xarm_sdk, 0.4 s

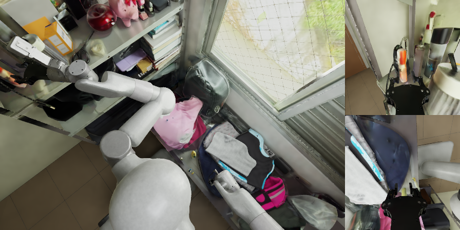R 269 -166 172, 0 0 -100, -99 12 0, 36. L -84 636 678, -69 72 -9, 72 69 -1, 39. Camera 119 25 1201, 20 24 -95, 76 -65 0
right.set_servo_cartesian([269.1, -165.5, 172.4, -179.7, 0.0, -97.1])
right.set_gripper_position(433)
left.set_servo_cartesian([-84.4, 635.9, 677.5, -172.0, -84.6, 125.6])
left.set_gripper_position(469)

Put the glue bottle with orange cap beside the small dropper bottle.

right.set_servo_cartesian([269.2, -165.5, 172.5, -179.7, -0.1, -97.1])
right.set_gripper_position(439)
left.set_servo_cartesian([-95.4, 642.5, 672.8, -176.8, -83.5, 130.9])
left.set_gripper_position(489)
